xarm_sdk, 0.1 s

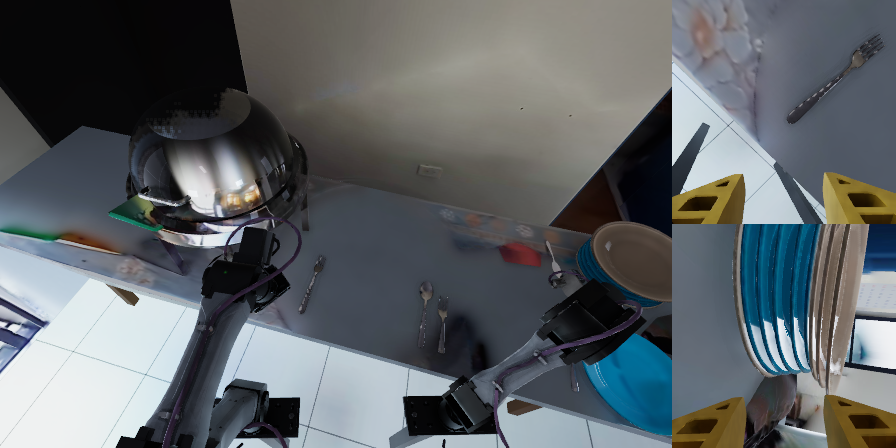R 262 -696 86, 46 -84 -30, 15 -26 95, 35. L 225 193 191, 40 -6 -91, 53 -80 29, 36. Camera -115 68 850, 63 -3 -77, -2 -100 3
right.set_servo_cartesian([261.5, -696.2, 86.3, 107.6, 0.2, 28.8])
right.set_gripper_position(316)
left.set_servo_cartesian([225.3, 193.3, 190.5, 162.6, -16.9, 38.9])
left.set_gripper_position(326)

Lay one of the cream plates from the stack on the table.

right.set_servo_cartesian([265.3, -698.9, 103.4, 105.0, -0.3, 29.4])
right.set_gripper_position(317)
left.set_servo_cartesian([225.2, 193.5, 190.3, 162.7, -16.9, 38.9])
left.set_gripper_position(328)
